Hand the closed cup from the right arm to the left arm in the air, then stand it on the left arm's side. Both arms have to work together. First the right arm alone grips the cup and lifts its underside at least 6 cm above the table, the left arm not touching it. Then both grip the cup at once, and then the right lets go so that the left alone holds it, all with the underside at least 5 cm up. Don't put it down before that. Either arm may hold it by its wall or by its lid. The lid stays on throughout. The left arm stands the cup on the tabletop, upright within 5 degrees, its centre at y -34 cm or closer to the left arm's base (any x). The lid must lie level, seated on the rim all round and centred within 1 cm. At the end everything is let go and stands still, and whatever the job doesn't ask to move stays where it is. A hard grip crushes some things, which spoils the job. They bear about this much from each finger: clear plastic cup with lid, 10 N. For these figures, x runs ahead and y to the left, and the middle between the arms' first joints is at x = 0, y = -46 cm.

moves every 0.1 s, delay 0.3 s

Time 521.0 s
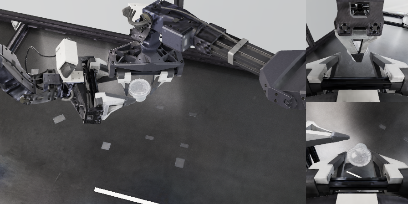C554 R492705407485599496598516516048 L489703410595522521521499402061

L508501497
L509501497
L509500497
L506500497
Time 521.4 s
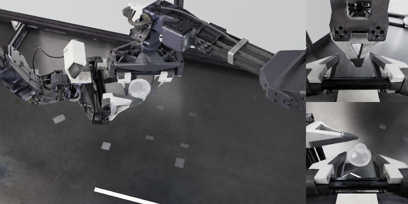C554 R492705407485599496598516516048 L492704410595522521521499402061

L503498496
L501498496
L501498496
L501498496500501499495
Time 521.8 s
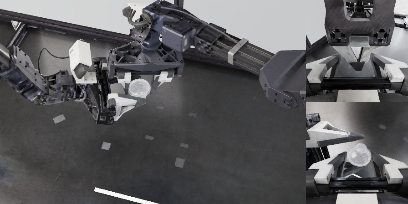C554 R492705407485599496598516516048 L495705410595522521521499402061

L501498496500501499495
L500498497500501499495
L500498498500501500495
L500499499500500500495
L500498499499500500495
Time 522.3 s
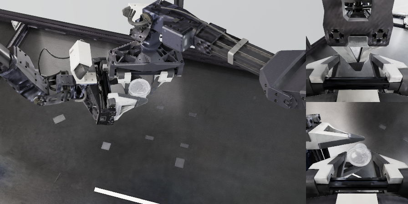C554 R492705407485599496598516516048 L495705410596521520521499402056

L500498499500500500495
hold
hold
hold
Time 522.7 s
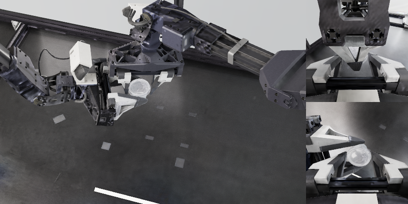C554 R492705407485599496598516516048 L495705409596522520521499402050

hold
hold
hold
hold
